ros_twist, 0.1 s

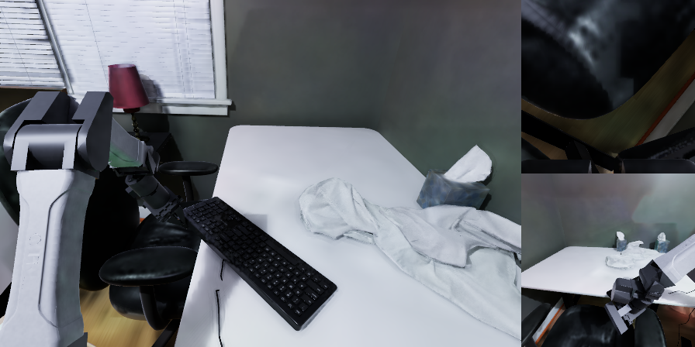R 427 139 1, 37 -19 -91, 83 -38 42, 0. Camera -14 -252 507, 80 31 -51, 37 -93 3

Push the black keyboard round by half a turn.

twist: {linear: {x: 0.029, y: -0.014, z: 0.007}, angular: {x: -0.02, y: -0.02, z: -0.01}}
gripper: {position: 0.000}
